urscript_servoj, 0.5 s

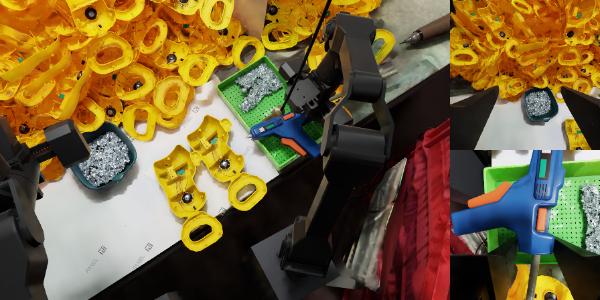R joints -38 115 84 -74 -12 -134, 268 -335 60, -6 32 -95, 100 8 -4, 40. L joints -1 70 74 -44 1 1, 355 163 295, 77 -3 -64, -4 -100 0, 86. Camera 33 -18 852, 29 -15 -95, -46 -89 0
servoj([-0.6678, 2.0040, 1.4628, -1.2857, -0.2132, -2.3393]) # right
rq_move(137) # right
servoj([-0.0126, 1.2231, 1.2965, -0.7653, 0.0196, 0.0138]) # left
rq_move(0) # left

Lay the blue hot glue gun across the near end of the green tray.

servoj([-0.6660, 2.0059, 1.4646, -1.2905, -0.2116, -2.3440]) # right
rq_move(85) # right
